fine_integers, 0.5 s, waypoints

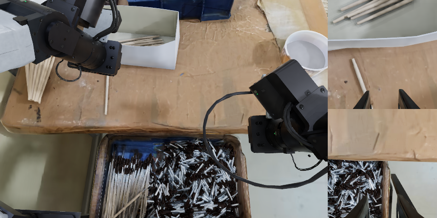R 210 -180 80, 27 1 -96, 8 -100 1, 30. L 362 156 102, 39 -14 -91, -19 -98 7, 29. Camera 59 10 553, 39 4 -92, 4 -100 -2
20956,-17974,8007,-31083,-1206,-4343,2950,36170,15642,10225,29586,-2682,6197,2883

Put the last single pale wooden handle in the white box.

24283,-22542,11550,-30641,-2546,-4633,3024,32981,18338,4443,30917,1434,6370,2992
